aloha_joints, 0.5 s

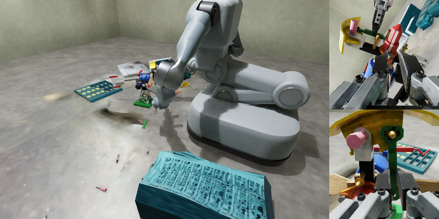R joints -79 54 -6 111 17 3 17, 428 -60 299, 89 41 -21, 43 -90 5, 10. L joints 59 -36 35 -90 39 -26 -41, 335 48 266, 55 -84 3, -42 -30 -86, 14. Camera -277 1069 770, 41 -73 -54, -87 -49 1
[1.026, -0.634, 0.618, -1.566, 0.681, -0.451, -0.711, 0.14, -1.384, 0.939, -0.099, 1.938, 0.297, 0.057, 0.289, 0.09]

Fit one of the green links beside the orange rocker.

[1.026, -0.634, 0.618, -1.566, 0.681, -0.451, -0.711, 0.14, -1.401, 0.963, -0.082, 1.942, 0.401, 0.070, 0.265, 0.00]
